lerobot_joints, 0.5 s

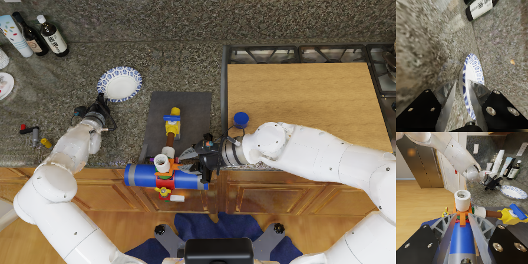R joints 59 -61 -61 -119 113 -11 30, 347 103 202, 7 86 -50, 100 -7 1, 23. L joints 156 47 -104 -69 151 -1 -13, 712 438 34, 88 4 -47, 46 -29 84, 24. Camera -12 0 1031, 49 6 -87, 0 -100 -7
{"right_j1.pos": 59.4, "right_j2.pos": -60.7, "right_j3.pos": -61.1, "right_j4.pos": -119.4, "right_j5.pos": 112.6, "right_j6.pos": -10.6, "right_j7.pos": 30.1, "right_grip.pos": 27, "left_j1.pos": 155.8, "left_j2.pos": 47.0, "left_j3.pos": -103.6, "left_j4.pos": -68.9, "left_j5.pos": 151.3, "left_j6.pos": -0.6, "left_j7.pos": -13.2, "left_grip.pos": 28}

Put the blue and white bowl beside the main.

{"right_j1.pos": 59.4, "right_j2.pos": -60.7, "right_j3.pos": -61.1, "right_j4.pos": -119.4, "right_j5.pos": 112.6, "right_j6.pos": -10.6, "right_j7.pos": 30.2, "right_grip.pos": 27, "left_j1.pos": 155.8, "left_j2.pos": 47.3, "left_j3.pos": -103.7, "left_j4.pos": -68.4, "left_j5.pos": 151.0, "left_j6.pos": -0.2, "left_j7.pos": -12.5, "left_grip.pos": 0}
